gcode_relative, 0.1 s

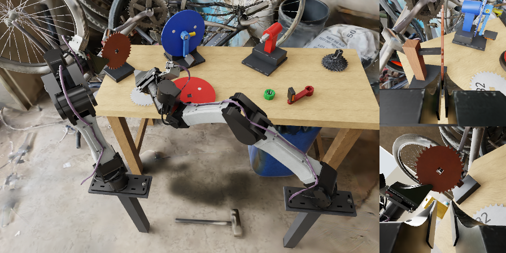R 353 301 665, 84 49 25, 48 -44 -75, 22. L 406 448 679, 85 -52 0, -52 -85 0, 4. Camera -410 -17 1332, 61 12 -78, 12 -99 -6

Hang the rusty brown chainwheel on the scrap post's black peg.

T1 G91 G1 X0.0 Y0.0 Z0.0 A0.0 B0.0 C0.0 S21.8
T2 G91 G1 X0.0 Y0.0 Z0.0 A0.0 B0.0 C0.0 S0.0
